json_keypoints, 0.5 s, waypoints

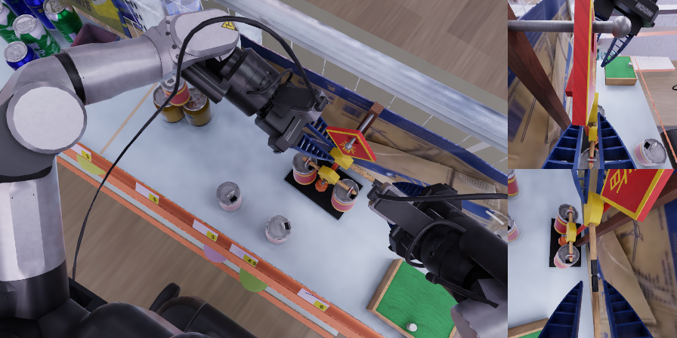R 445 -128 228, 45 43 -78, 88 -9 46, 27. L 459 4 227, -1 -90 -45, -100 1 0, 17. Camera 201 4 843, 25 15 -96, 52 -85 0
{"right": {"points": [391.2, -180.1, 321.8, 424.1, -126.1, 217.1, 466.0, -130.5, 238.7]}, "left": {"points": [459.9, 111.3, 280.3, 440.7, 4.1, 226.8, 477.3, 3.8, 226.9]}}

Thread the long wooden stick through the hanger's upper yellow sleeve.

{"right": {"points": [389.1, -195.3, 317.9, 423.6, -137.9, 215.4, 465.5, -142.1, 238.4]}, "left": {"points": [459.8, 111.3, 280.2, 444.4, 4.0, 226.8, 473.1, 3.7, 226.8]}}
